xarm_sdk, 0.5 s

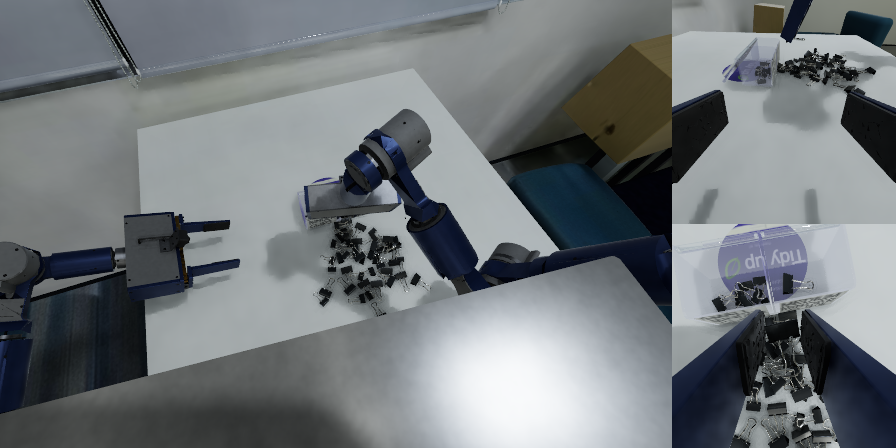R 480 -126 87, 42 -6 -91, -14 -99 0, 26. L 464 124 85, 11 -93 -35, -99 -12 0, 86. Base. Head -14 58. Camera 117 -14 655, 51 -13 -85, -24 -97 0
right.set_servo_cartesian([480.3, -126.2, 87.3, 179.7, -24.9, -8.0])
right.set_gripper_position(254)
left.set_servo_cartesian([463.8, 124.0, 85.4, -179.4, -69.4, -83.5])
left.set_gripper_position(850)
base.move(0.0, 0.0, 0.0)
head.move(-14.0, 58.0)

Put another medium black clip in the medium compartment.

right.set_servo_cartesian([504.2, -140.4, 86.8, 180.0, -26.0, -4.2])
right.set_gripper_position(137)
left.set_servo_cartesian([464.0, 124.2, 85.3, -179.6, -69.3, -83.4])
base.move(0.0, 0.1, 0.0)
head.move(-14.0, 57.9)
